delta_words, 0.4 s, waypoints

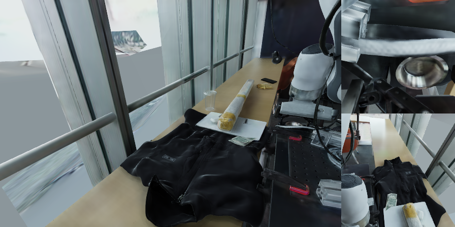R 503 392 626, 18 95 26, -83 0 55, 88. Camera 404, -3 42 91, 100 8 0

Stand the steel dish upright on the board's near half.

R up 1 near 1 tipaway 0 close 43
